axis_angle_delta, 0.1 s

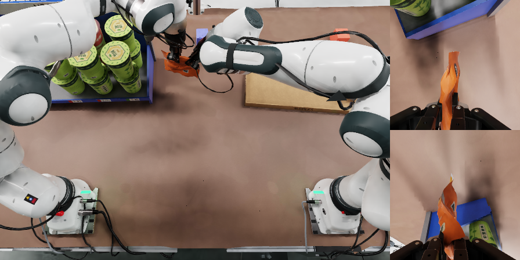R 498 47 227, 18 54 -82, -94 33 1, 15. L 514 91 224, 0 1 -100, 95 -32 0, 15. Camera -91 13 1034, 35 1 -94, 0 -100 -1

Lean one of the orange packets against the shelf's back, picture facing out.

right rotation: 0.63 0.04 0.77 0.1; gripper: 0.0
left position: 0.1 -0.2 0.0; rotation: -0.01 1.00 0.00 0.5; gripper: 0.0
